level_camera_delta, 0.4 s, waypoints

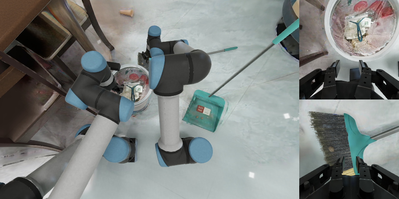R -12 1032 636, -11 99 -10, 98 9 -18, 27. L -193 744 289, 1 100 2, 98 0 -18, 42. Camera 1139, -1 95 31, 100 1 0

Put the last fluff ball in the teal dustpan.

R441510517499500501501 L500501500500500500499
